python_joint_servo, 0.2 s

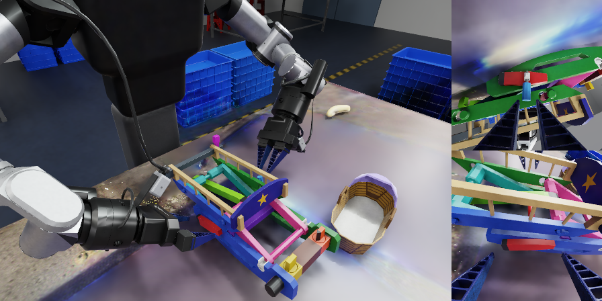R joints -48 -65 71 -82 23 -39 -43, 385 -122 49, 15 86 -48, 94 3 34, 103. L joints -20 52 -23 -106 86 53 -14, 377 94 84, 26 -70 -67, 94 3 34, 27. Camera 720 -321 550, -61 51 -60, 64 77 0
right.servo_j([-0.837, -1.142, 1.247, -1.434, 0.404, -0.679, -0.756])
right.gripper.move(0.103)
left.servo_j([-0.343, 0.899, -0.394, -1.848, 1.509, 0.930, -0.249])
left.gripper.move(0.027)

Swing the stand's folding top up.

right.servo_j([-0.818, -1.197, 1.227, -1.455, 0.384, -0.720, -0.770])
right.gripper.move(0.099)
left.servo_j([-0.308, 0.947, -0.352, -1.890, 1.545, 0.940, -0.246])
left.gripper.move(0.028)
